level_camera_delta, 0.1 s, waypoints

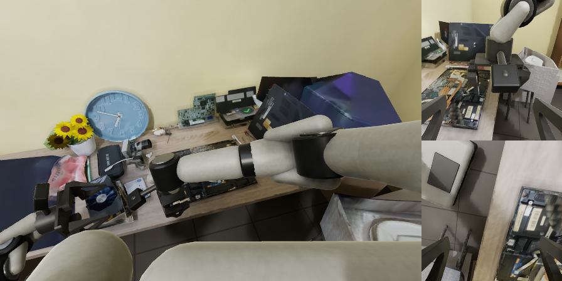R -115 581 308, 0 100 1, -46 -1 89, 89. L -271 482 256, 92 0 40, 40 0 -92, 89. Base. Camera 703, 0 72 70, 100 0 0

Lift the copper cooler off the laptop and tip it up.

R500500500499501501500 L501500499499500500500 B510501496
